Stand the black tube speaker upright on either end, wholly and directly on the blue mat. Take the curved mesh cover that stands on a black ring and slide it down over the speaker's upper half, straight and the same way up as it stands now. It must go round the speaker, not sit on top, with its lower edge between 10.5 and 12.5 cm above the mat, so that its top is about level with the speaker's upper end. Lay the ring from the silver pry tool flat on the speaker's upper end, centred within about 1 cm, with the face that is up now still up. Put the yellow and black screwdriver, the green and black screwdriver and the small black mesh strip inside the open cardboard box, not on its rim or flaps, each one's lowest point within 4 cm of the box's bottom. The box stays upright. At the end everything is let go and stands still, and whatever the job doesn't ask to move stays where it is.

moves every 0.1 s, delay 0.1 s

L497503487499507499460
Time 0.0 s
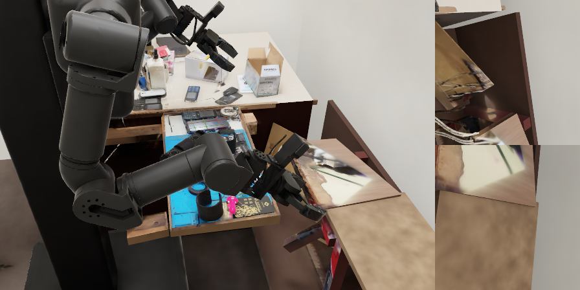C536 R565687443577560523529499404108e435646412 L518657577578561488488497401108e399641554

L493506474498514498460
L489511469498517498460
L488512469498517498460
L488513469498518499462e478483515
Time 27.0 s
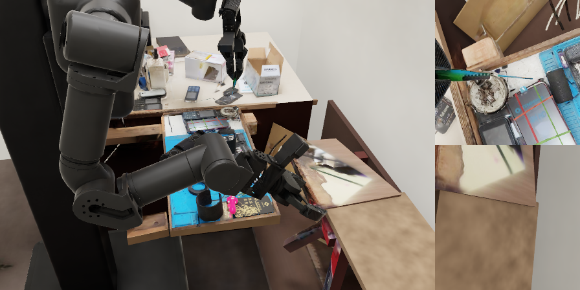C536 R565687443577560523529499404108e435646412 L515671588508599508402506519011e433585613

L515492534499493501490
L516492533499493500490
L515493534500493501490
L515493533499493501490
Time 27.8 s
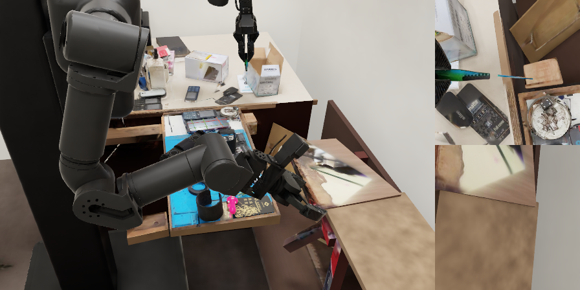C536 R565687443577560523529499404108e435646412 L526666615505599509400505500011e438586612

L514494533502493498490e508509497
L514494534503493497490e509509497
L514496533502493497490
L513497532502494498490
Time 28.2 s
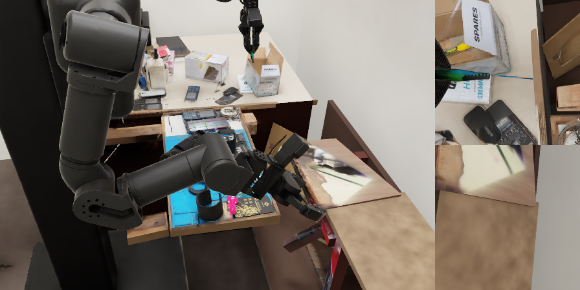C536 R565687443577560523529499404108e435646412 L531664628507599513401509491011e442588611

L515495533502493497490
L515495533502493497490
L509496520501496498490
L508496517501497498490
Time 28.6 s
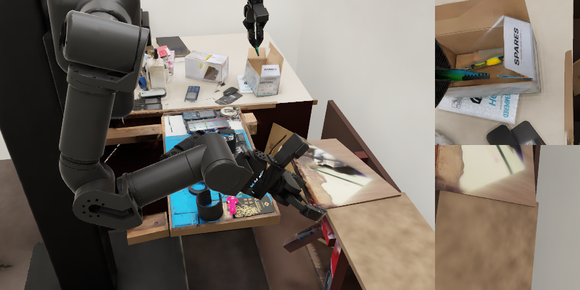C536 R565687443577560523529499404108e435646412 L536663640509598517402512483011e447590610

L510497519501496498490
L510497521502495498490
L506497512
L505498509
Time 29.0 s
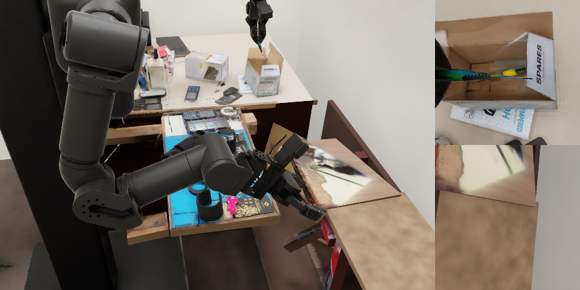C536 R565687443577560523529499404108e435646412 L539662646510598519403514478011e451591609

L505498510500498499490
L505498510
L504498508501498499490
L504499507
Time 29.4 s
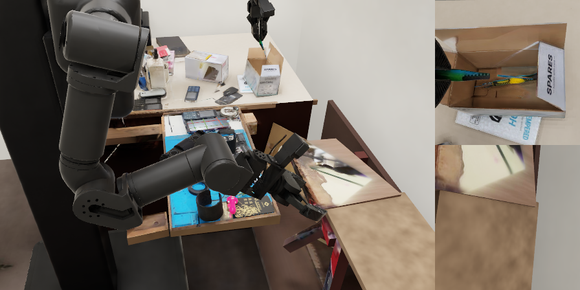C536 R565687443577560523529499404108e435646412 L540661650510597520404515476011e453591608

L503500506
L503499506500499500490
L503499506
L503499505501499499490
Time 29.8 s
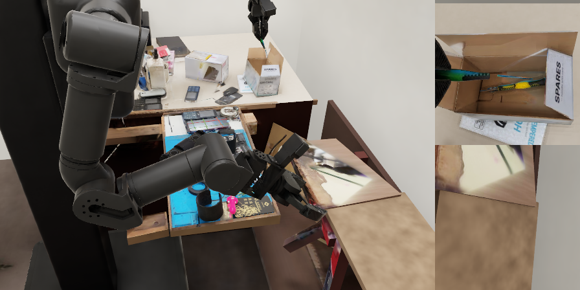C536 R565687443577560523529499404108e435646412 L542661652510597520404515475011e455591607

L501500503
hold
hold
hold
